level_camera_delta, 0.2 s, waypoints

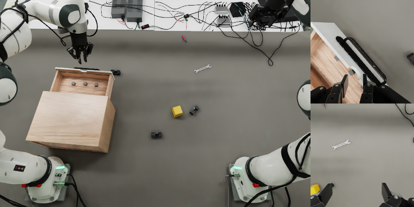R 491 645 665, -3 100 -3, 100 3 4, 89. L -386 835 604, -15 93 -33, 70 34 63, 31. Camera 1074, 1 92 39, 100 -1 0

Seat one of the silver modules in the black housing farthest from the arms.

L490498470505527493501
